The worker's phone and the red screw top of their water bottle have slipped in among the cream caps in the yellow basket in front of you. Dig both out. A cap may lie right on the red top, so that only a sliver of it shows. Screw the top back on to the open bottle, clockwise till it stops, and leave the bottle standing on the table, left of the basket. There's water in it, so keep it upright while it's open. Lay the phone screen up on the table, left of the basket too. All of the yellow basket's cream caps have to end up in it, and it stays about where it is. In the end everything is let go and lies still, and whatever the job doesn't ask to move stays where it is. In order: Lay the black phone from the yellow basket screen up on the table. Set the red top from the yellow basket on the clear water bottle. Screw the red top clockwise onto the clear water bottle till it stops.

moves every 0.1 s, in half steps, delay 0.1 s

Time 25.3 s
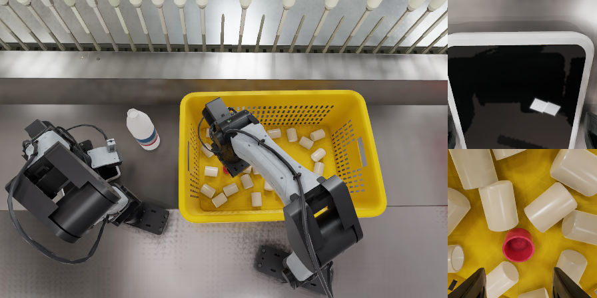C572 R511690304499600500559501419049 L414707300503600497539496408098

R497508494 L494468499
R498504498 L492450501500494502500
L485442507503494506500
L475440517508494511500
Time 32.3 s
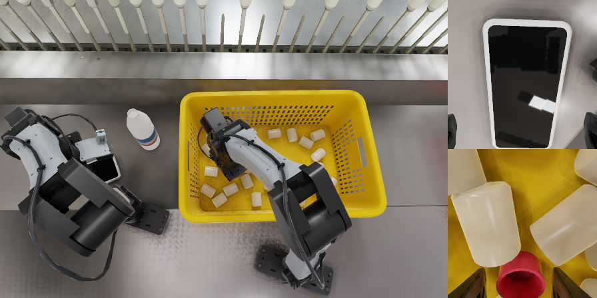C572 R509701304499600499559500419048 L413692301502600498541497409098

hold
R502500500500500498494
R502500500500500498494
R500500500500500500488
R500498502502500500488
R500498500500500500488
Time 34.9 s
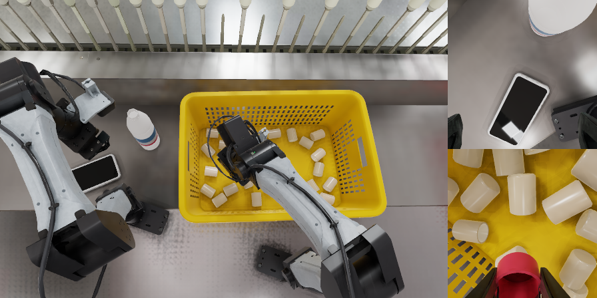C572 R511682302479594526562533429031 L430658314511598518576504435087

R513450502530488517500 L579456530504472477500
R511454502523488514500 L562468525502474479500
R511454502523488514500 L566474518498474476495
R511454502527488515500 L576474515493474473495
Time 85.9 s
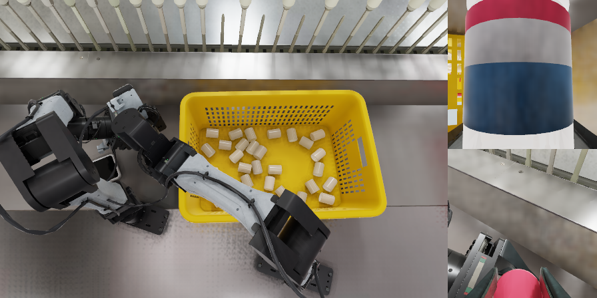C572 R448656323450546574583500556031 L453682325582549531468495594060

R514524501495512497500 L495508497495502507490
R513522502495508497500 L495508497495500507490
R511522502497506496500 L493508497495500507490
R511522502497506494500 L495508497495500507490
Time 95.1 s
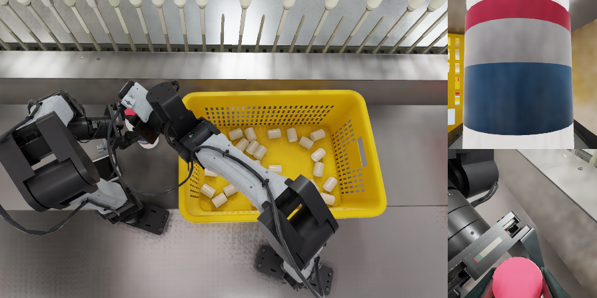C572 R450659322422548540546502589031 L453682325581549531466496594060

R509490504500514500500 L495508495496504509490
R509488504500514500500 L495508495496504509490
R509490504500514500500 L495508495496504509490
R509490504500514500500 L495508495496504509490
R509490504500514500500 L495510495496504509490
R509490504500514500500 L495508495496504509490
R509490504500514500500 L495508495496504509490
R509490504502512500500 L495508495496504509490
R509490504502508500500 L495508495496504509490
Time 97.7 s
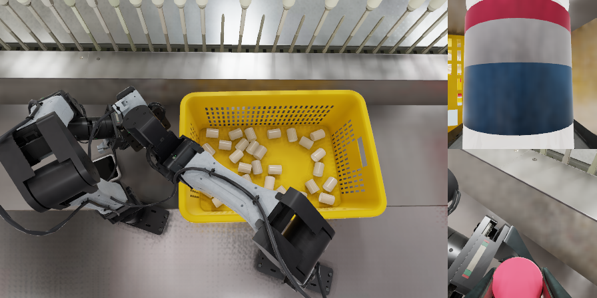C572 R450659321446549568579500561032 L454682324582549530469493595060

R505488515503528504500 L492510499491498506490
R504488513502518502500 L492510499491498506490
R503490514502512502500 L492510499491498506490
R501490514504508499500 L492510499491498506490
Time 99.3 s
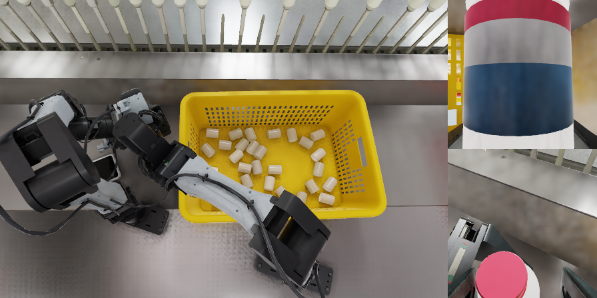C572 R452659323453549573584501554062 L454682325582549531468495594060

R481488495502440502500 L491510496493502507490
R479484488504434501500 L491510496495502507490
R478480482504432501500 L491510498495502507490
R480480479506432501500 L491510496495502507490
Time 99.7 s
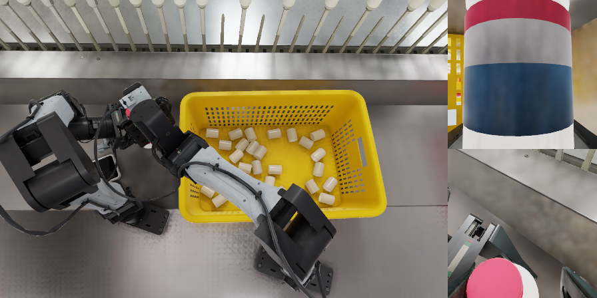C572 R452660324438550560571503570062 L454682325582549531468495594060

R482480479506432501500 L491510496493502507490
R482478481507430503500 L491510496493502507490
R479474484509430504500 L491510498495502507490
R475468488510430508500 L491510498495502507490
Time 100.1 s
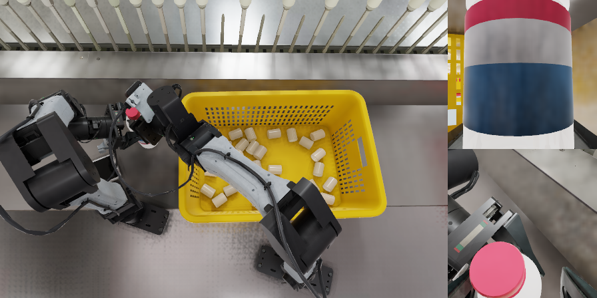C572 R455660324425552541551504586062 L454682325582549531467495594060

R469476487510428508500 L491510496493502507490
R470486483507428507500 L493510495493502507490
R473486485508428509500 L491510496495502507490
R475480484510428512500 L491510496495502507490
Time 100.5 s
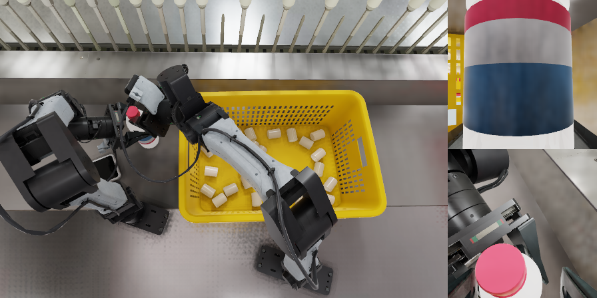C572 R454660324417554515522507597062 L454682325582549531467495594060

R477478488511428516500 L493510495495502507490
R479478488511430516500 L493510495496502509490
R480478489513430518500 L493510495493502507490
R480476491516446521500 L493510495493502507490
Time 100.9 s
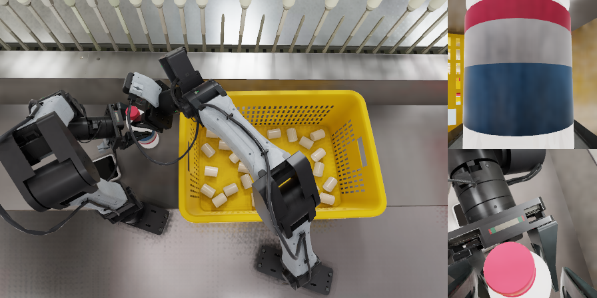C572 R455660323417556492498512599062 L454682325582549531467495594060

R481474497519462525500 L493510495496502509490
R487478496512474520500 L493510495496502509490
R489482498507482517500 L493510495496502509490
R490488502505486515500 L493510495496502509490
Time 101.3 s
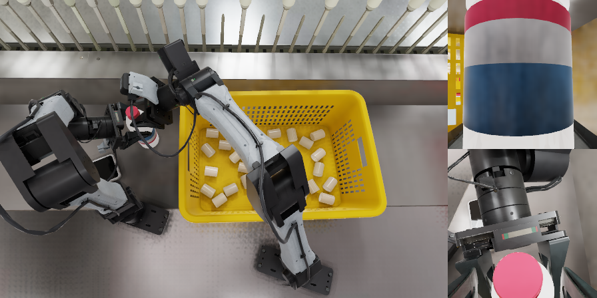C572 R454658323416552486487506599062 L454682325582549531467495594060

R492492501504488513500 L493510495496502509490
R492494501502488512500 L493510495496502509490
R494496501502488512500 L493510495496502509490
R494496501502488512500 L493510495496502509490
R494496501502488510500 L493510495496502509490
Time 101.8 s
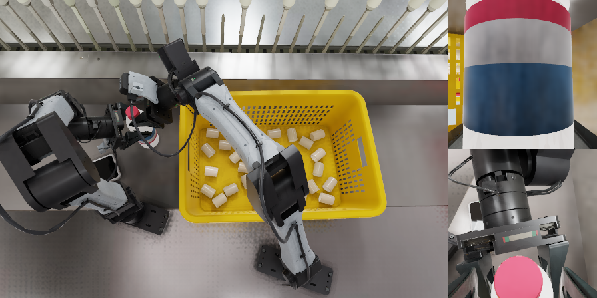C572 R454657323416551486486505599062 L454682325582549531467495594060

R494496501502490510500 L493510495496502509490
R492494501502490512500 L493510495496502509490
R492494503502490512500 L493510495496502509490
R492496501502490510500 L493510495496502509490
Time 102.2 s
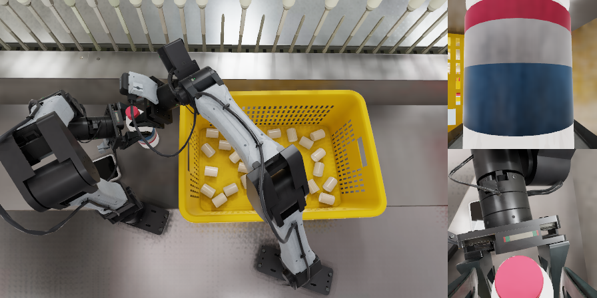C572 R453657323415551486486504599062 L454682325582549531467495594060

R494496501500490510500 L493510495496502509490
R494496501500490510500 L493510495496502509490
R494496501500490510500 L493510495496502509490
R494496501500490510500 L493510495496502509490
R494496501500490510500 L493510495496502509490
R494496501502490510500 L493510495496502509490
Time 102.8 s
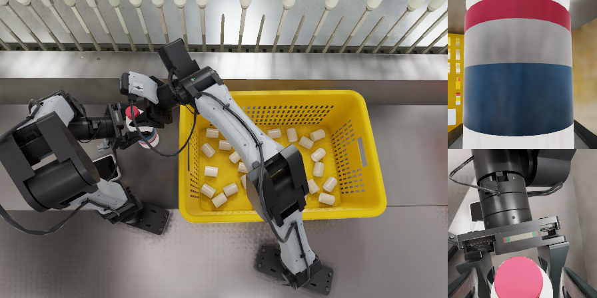C572 R453658323415550484484505599062 L454682325582549531467495594060

R496494499501492508500 L493510495496502509490
R496492499503494506500 L493510495496502509490
R496492499 L493510495496502509490
R496494501 L493510495496502509490
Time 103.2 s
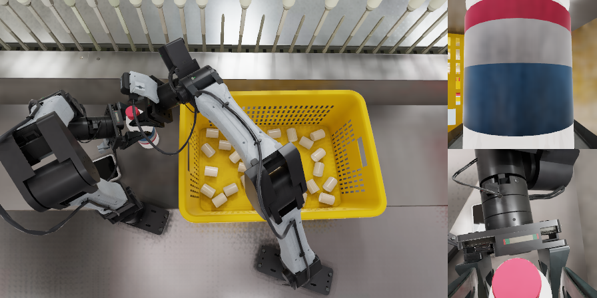C572 R453657323414548482482503598062 L454682325582549531467495594060

R498498500 L493510495496502509490
L493510495496502509490
L493510495496502509490
L493510495496502509490
R498498500500500502494 L493510495496502509490
R498498500500500500494 L493510495496502509490
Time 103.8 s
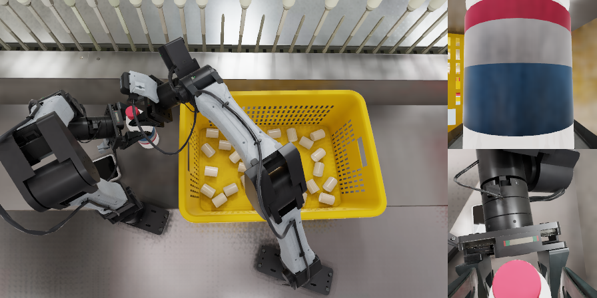C572 R453657323414548482481503598059 L454682325582549531467495594060

R498498500500500500487 L493510495496502509490
R498498500500500500487 L493510495496502509490
R498500500500500500487 L493510495496502509490
R500500500498500500487 L493510495496502509490
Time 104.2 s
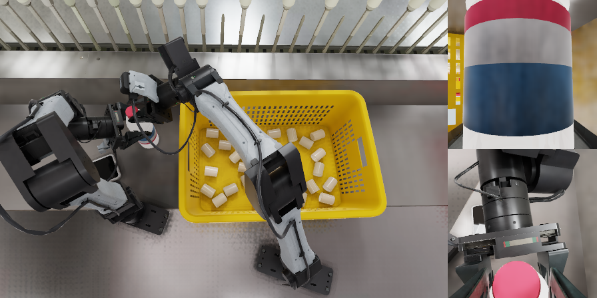C572 R453657323414548482481503598041 L454682325582549531467495594060

R500500500498500500487 L493510495496502509490
R500500500500500500487 L493510495496502509490
R498500500500500500487 L493510495496502509490
R498500500500500500487 L493510495496502509490
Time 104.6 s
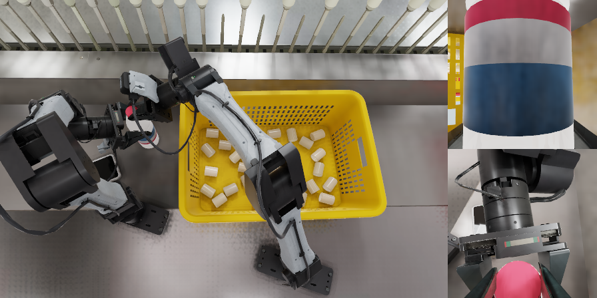C572 R453657323414548482481503598031 L454682325582549531467495594060

R498500500500500500494 L493510495496502509490
R498500500500500500494 L493510495496502509490
R500502502500516500494 L493510495496502509490
R504502501500534500504 L493510495496502509490
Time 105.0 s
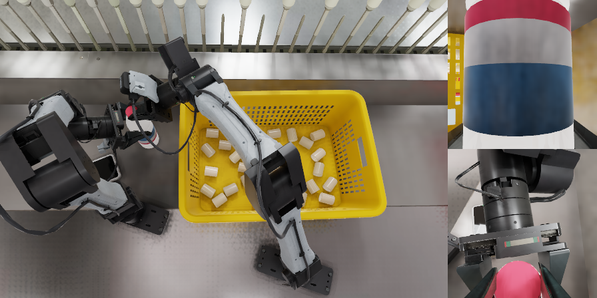C572 R453657323413546482481502598031 L453682325581549532466496594060

R508504501497550496500 L495508493496504509490
R511504504494562489500 L497508492496504509490
R511504506492568487500 L495508493496504509490
R512504510489574486500 L495510495493502507490
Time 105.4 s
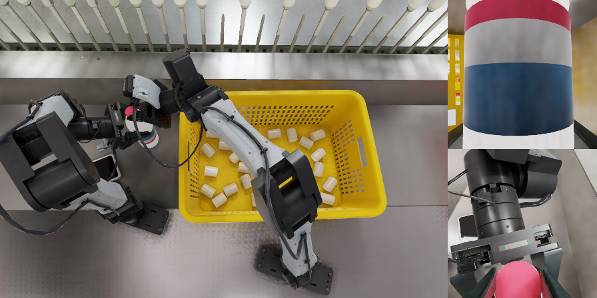C572 R452657322409542500500499600032 L454682325582549531467494594060

R512504510488574488500 L495510495493502507490
R514504510488576492500 L495510495493502507490
R514504510489576494500 L495510495493502507490
R514504512491578496500 L495508495493502507490
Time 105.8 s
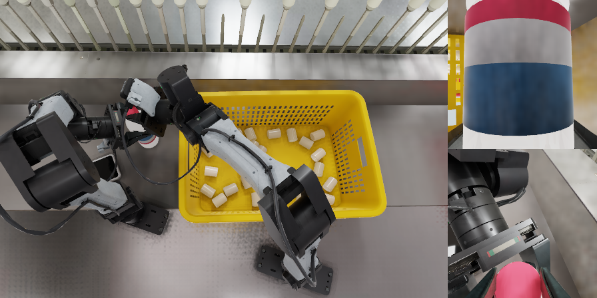C572 R451657322414545524527500596031 L454682325582549531467494594060

R516504509491562496500 L493510495493502507490
R516504509491548498500 L493510495493502507490
R516504507492534499500 L493510495493500507490
R517504505494528499500 L495510495493502507490
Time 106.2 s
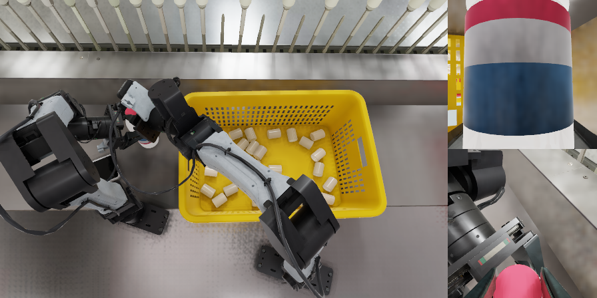C572 R450657322420547537542500591032 L454682325582549531468494594060

R517504505494524499500 L495510495493502507490
R517504505496522499500 L495510495493502507490
R517504505496522499500 L495510495493502507490
R517504505496522499500 L495510495493502507490
R517504505496522499540 L495510495493502507490
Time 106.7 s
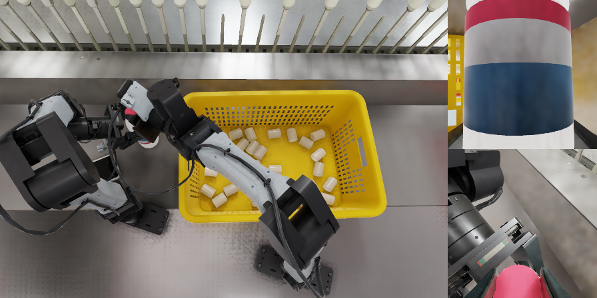C572 R450657322420547537543500590031 L454682325582549531468494594060

R517504505496522499540 L495510495493502507490
R515498503498516500521 L495510495493502507490
R508484501502508502500 L495510495493502507490
R502478498505502503500 L495510495493502507490
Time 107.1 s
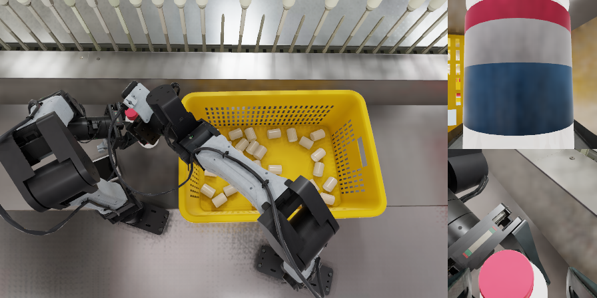C572 R452661323426551544553503585070 L454682325582549531467494594060

R499476496507498503500 L495510495493502507490
R504448489507496503500 L495510495493502507490
R512420486507494503500 L495510495493502507490
R508420488507494505500 L495510495493502507490
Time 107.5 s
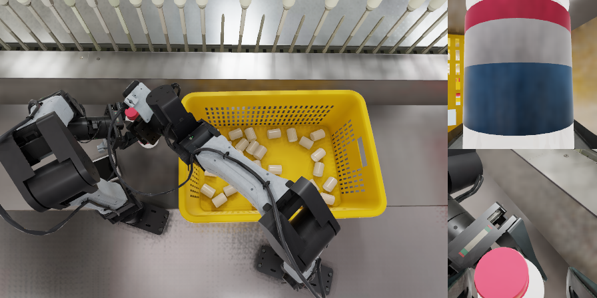C572 R454660322428553544554504584070 L453682325582549531467494594060

R518402489512494508510 L495510495493502507540
R534400486512494508510 L495510495493502507540
R530412486511494506505 L497504496495500505523
R540414487511494506513
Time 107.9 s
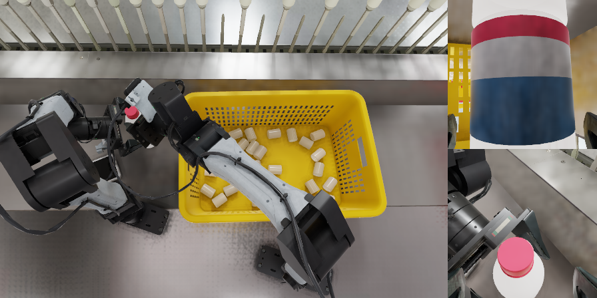C572 R457649319427551545554504584080 L452684324580553529469495595098

R551428480509492504513 L500494502
R544438484507492505506 L500492502
R549442479509490502506 L503492504
R550456475506488501506 L503492504
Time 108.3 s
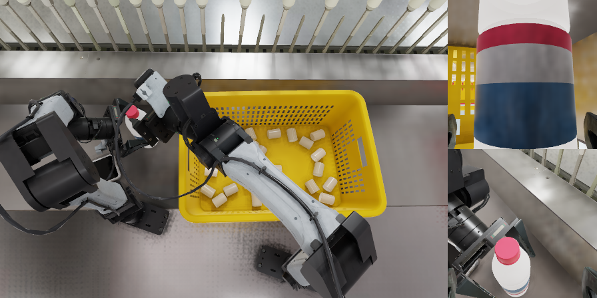C572 R465640318427549547556504583095 L452684324579554528469496595098

R555468476506488499500 L487492498
R555472478506488501500 L472492493
R549480479506486499500 L457488490
R541486480504486499500 L451484497509502502500
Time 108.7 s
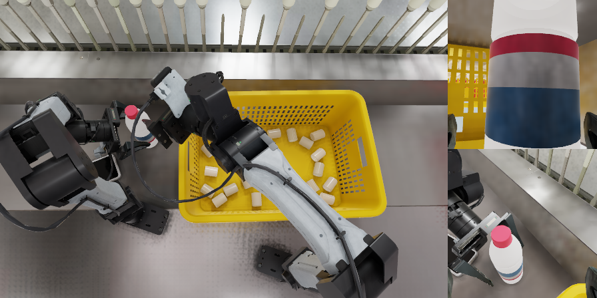C572 R475636316427549548557504582098 L450685321580553527467502594098

R531488482506486499500 L452480503513504506500
R517490483506486499500 L466484504513506506500
R507492484506488499500 L470486503513504504500
R502494487504488499500 L472484503511502502500
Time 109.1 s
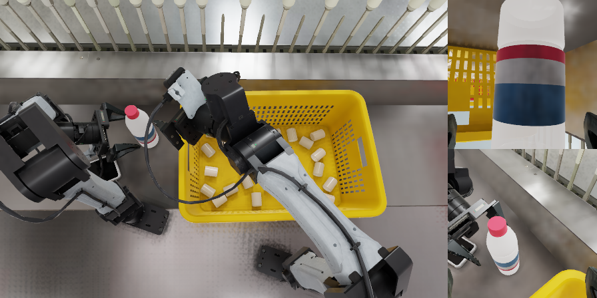C572 R479635315427549547556503583098 L444684320580553527468500595098

R502496489504488499500 L472484503511502502500
R500496490504488499500 L472484505511502502500
R501496492504490499500 L474486505509502502500
R501496492504490499500 L474486505509500502500
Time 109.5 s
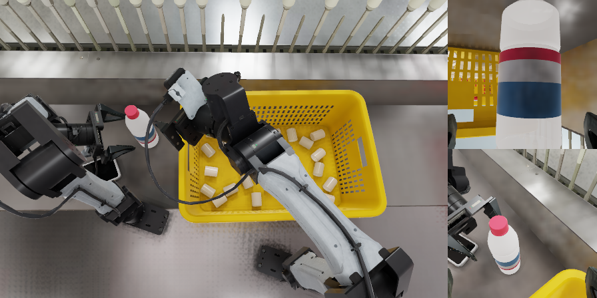C572 R479635314427549547556504583098 L441683319580553528468499595098

R501496492504490499500 L474484505507500503500
R501496492504490499500 L481486506506500501500
R501496492504490499500 L485488509506500501500
R501496492504490499500 L489488508506500501500
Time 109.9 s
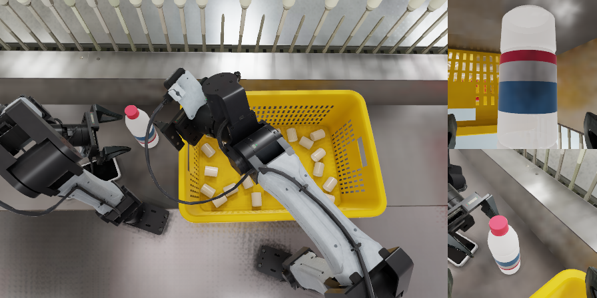C572 R479635314426549547555504583098 L439683318580553527469498595098

R501496494504492499500 L492486510506498501500
R501496494504494501500 L492486510506498501500
R501496496 L492486510506498501500
R502496498 L492486510
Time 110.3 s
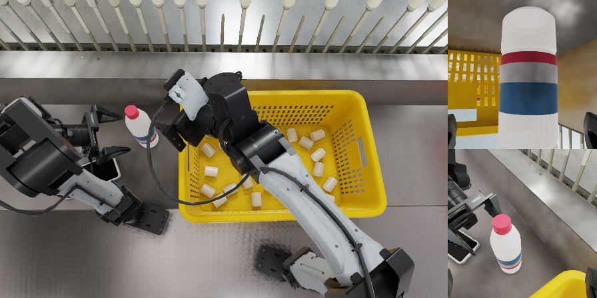C572 R479635313425549545553503585098 L439683318580553527469498595098

R500494500 L492486510
R500494500 L492486510
R500494500 L492486510
R500494500 L494486509
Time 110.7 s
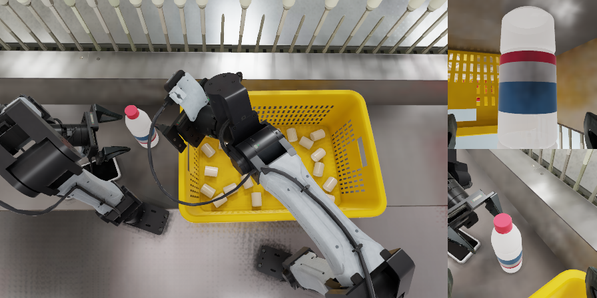C572 R479635313425549544552503585098 L438683319580553528469497595098

R500494500 L495490507
L499492506
L499494504
L499494504
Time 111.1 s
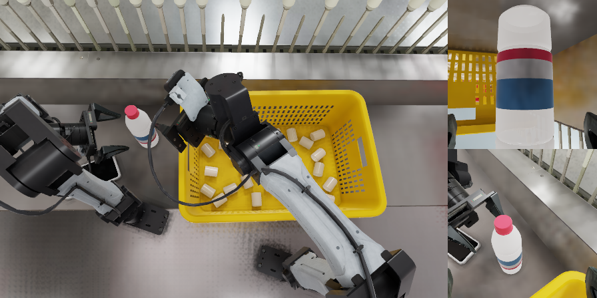C572 R479634313425548545552502585098 L438682319580554528469496595098

L499494504
L499494504
L499494504
L499494504
L501494504
L501496504
hold
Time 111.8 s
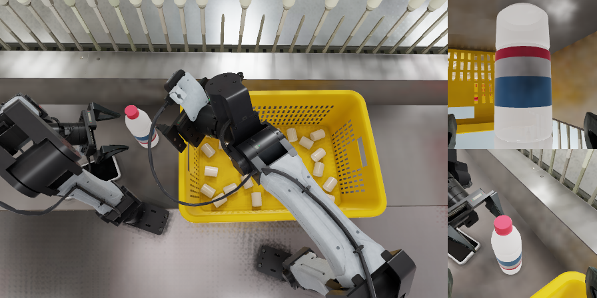C572 R479634313424548545552502585098 L438682319580553529469496595098

hold
hold
hold
hold
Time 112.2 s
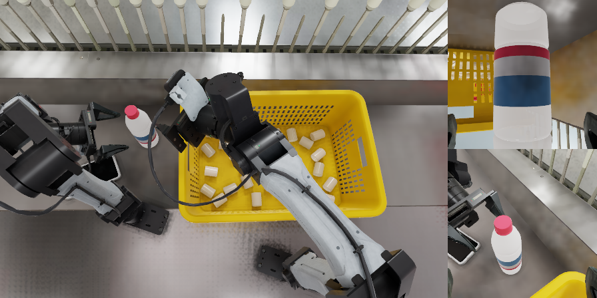C572 R479634313424548545552502585098 L438682319580553529468496595098

hold
hold
hold
hold
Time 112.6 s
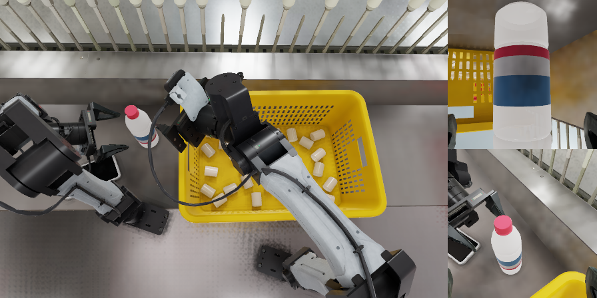C572 R479634313424548545552502585098 L438681319580553529468496595098

done
